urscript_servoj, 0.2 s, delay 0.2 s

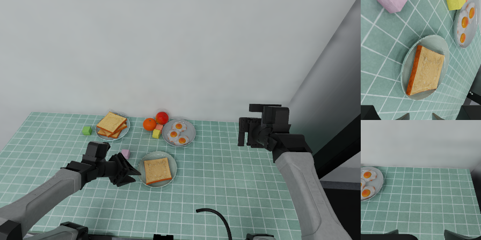R joints 2 74 75 -45 1 0, 337 -293 244, 73 1 -68, 2 -100 1, 74. L joints -11 69 35 -22 27 -58, 232 141 101, 40 -55 -74, 46 -58 68, 35. Camera -77 -32 828, 65 1 -76, 4 -100 3
servoj([0.0328, 1.2890, 1.3141, -0.7770, 0.0098, -0.0003]) # right
rq_move(0) # right
servoj([-0.1998, 1.2049, 0.6138, -0.3884, 0.4780, -1.0083]) # left
rq_move(133) # left

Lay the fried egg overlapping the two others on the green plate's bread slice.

servoj([0.1991, 1.4357, 1.3423, -0.7074, 0.1066, 0.0754]) # right
servoj([-0.1326, 1.2302, 0.6018, -0.2480, 0.3612, -1.1629]) # left
rq_move(129) # left
